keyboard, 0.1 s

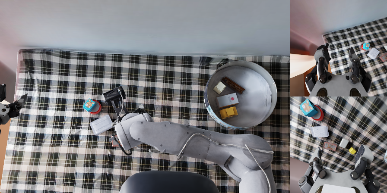R -58 1139 190, -14 94 31, 91 0 42, 110. L -418 1038 254, 28 53 80, 94 1 -33, 60. Camera 1256, 0 97 23, 100 0 0

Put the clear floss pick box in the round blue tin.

R> a21 f6 s5 q1 z2
